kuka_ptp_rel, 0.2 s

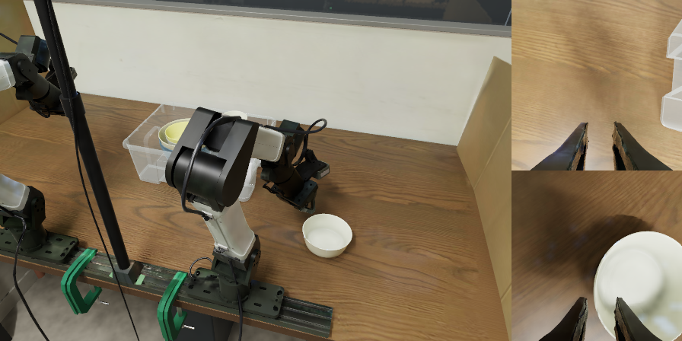R joints -10 71 36 -32 21 16, 244 -361 89, 28 -42 -86, -56 -80 20, 21. L joints 9 61 56 -45 1 0, 292 302 225, 62 11 -77, 17 -99 0, 20. Camera -438 -412 728, 76 21 -62, 27 -96 1

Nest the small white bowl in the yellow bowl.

R: PTP_REL {A1 0.02, A2 0.01, A3 0.02, A4 -0.01, A5 0.08, A6 0.11}
R: GRIP(20.0)
L: GRIP(20.8)
